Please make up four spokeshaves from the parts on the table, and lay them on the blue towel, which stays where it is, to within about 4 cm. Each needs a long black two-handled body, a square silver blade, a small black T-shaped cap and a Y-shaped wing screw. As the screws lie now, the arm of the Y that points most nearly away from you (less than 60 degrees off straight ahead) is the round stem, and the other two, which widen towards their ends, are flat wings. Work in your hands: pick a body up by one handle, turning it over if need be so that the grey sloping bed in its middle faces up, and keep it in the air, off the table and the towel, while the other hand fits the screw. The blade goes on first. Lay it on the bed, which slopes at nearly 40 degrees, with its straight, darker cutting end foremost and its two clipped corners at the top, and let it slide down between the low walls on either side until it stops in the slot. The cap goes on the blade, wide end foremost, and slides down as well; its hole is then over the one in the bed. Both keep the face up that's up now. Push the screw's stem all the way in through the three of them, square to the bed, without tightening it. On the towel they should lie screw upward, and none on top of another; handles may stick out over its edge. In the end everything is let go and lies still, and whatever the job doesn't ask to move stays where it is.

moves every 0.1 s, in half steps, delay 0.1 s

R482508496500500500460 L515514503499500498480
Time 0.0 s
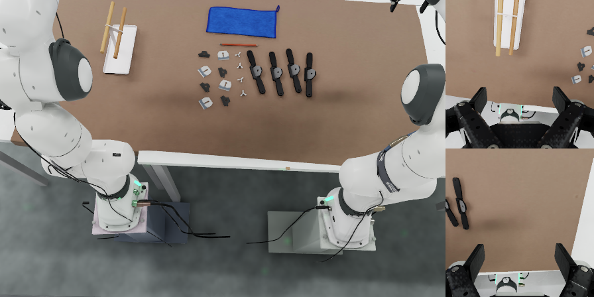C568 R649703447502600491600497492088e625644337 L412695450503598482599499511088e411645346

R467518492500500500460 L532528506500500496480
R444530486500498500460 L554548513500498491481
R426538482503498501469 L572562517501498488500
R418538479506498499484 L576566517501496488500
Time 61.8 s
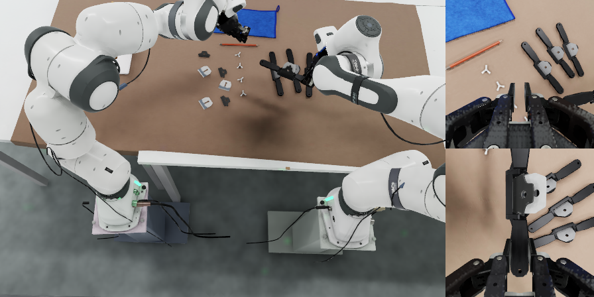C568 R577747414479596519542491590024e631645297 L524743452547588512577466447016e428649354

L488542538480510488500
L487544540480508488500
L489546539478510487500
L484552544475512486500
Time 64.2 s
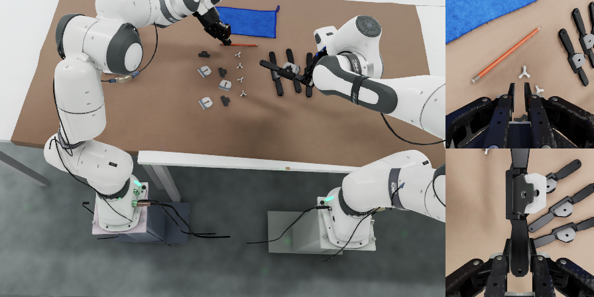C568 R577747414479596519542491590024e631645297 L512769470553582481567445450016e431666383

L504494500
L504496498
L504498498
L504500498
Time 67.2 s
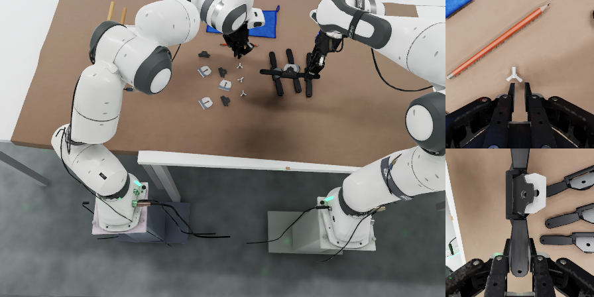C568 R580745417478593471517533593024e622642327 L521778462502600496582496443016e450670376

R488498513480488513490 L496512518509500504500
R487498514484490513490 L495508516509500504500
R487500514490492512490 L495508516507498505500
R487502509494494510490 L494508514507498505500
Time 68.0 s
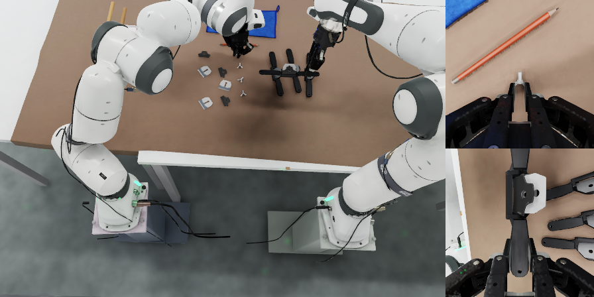C568 R580745419477589461511542590024e619643335 L521780464500600500582500443016e450671377

R494500501
hold
hold
hold
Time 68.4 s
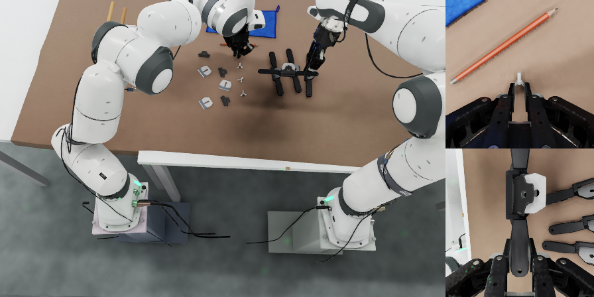C568 R579745419475588460509543590024e619643335 L521780464500600501583501444016e450671377

hold
hold
hold
hold
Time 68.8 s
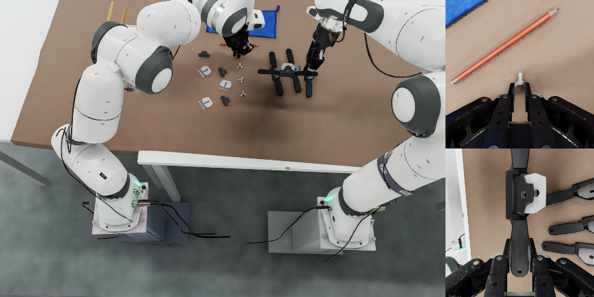C568 R579745419475588460509543590024e619643336 L521780464500600500583500444016e450671377

hold
L499498498500502500520
L499498498500502500520
L499498498500500500519
L499498498500500500506
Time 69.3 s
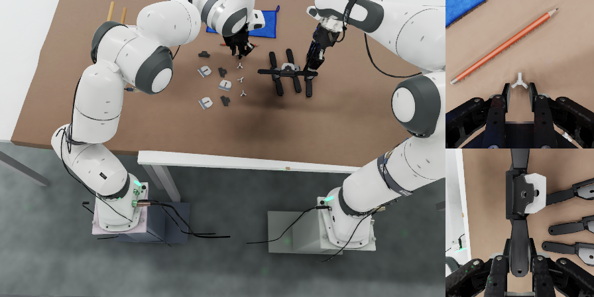C568 R579745419475588460509543590024e619643336 L521780464500600500583500444033e450671377

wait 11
L499502498
L499506498
L499508498
L499512498
L500510500
L500510500
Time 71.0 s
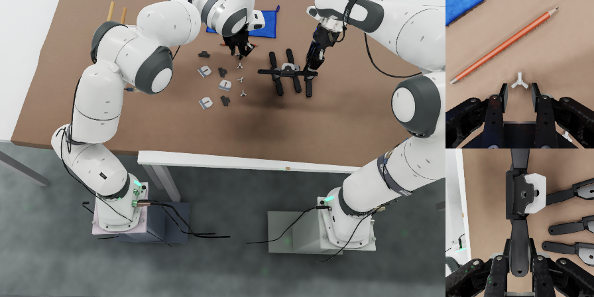C568 R579745419475588460509543590024e619643336 L521781464500600500583500444036e450671377

L500508500
L500508500
L501506502
L501506502
L501506502
L501506502
L501504502
L501504502
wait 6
L501500502500500500464
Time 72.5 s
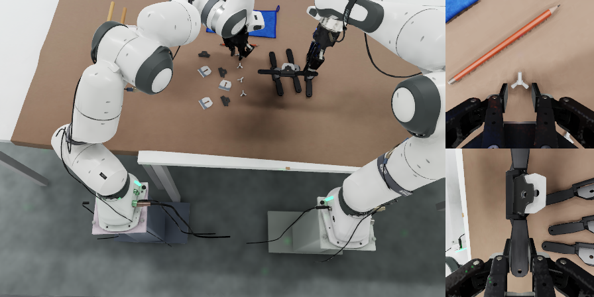C568 R579745419475588460509543590024e619643336 L520782464500600500583500444036e450671377

L501500502500500500464
L501498502500500500465
L501500502500500500477
L501500502500500500477
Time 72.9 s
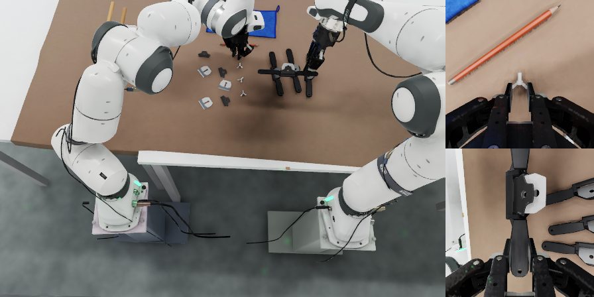C568 R579745419475588460509543590024e619643336 L521782464500600501583500444023e450671377

L501500502500500500477
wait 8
L497484486
L493468472497500499490
L486444446483492497490
L479422423470486498490
L477406406457478495490
L479400405452474493490
L486406411449474492490
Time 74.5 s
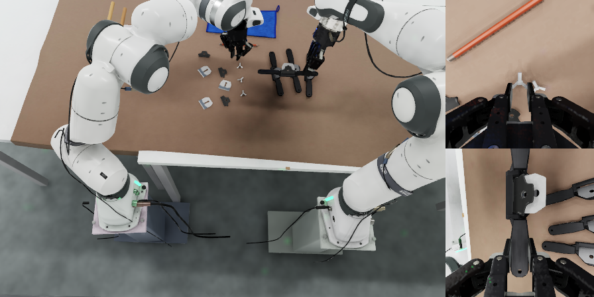C568 R579745419475588460509543590024e619643336 L518772455500599485587492451023e447668376

L494412413448474491490
L506418420448472491490
L517420424448472491490
L529422429446472492490
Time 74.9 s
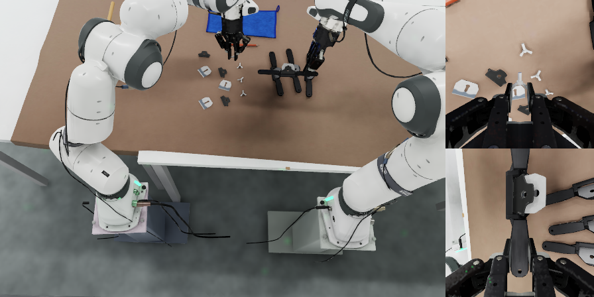C568 R579745419475588460509543590024e619643336 L516761445506592462592480467023e444667377

L539426435446474492490
L551432445446474492490
L559436452446474492490
L564438458446476492490
